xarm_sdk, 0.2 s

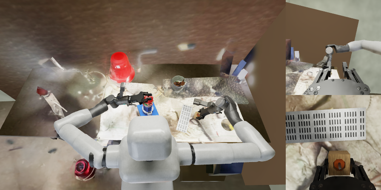R 345 -409 36, 14 31 -94, 91 -41 0, 46. L 348 -24 334, -8 -94 33, -97 14 17, 27. Camera -124 25 1135, 52 -1 -86, -3 -100 -1
right.set_servo_cartesian([344.6, -409.4, 36.4, 179.8, -19.6, 65.9])
right.set_gripper_position(539)
left.set_servo_cartesian([347.9, -24.3, 334.2, 27.1, -67.9, 56.4])
left.set_gripper_position(315)

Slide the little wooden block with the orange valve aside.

right.set_servo_cartesian([345.5, -410.7, 33.3, 179.7, -19.8, 65.8])
right.set_gripper_position(0)
left.set_servo_cartesian([347.9, -24.3, 334.1, 27.1, -68.0, 56.4])
left.set_gripper_position(299)
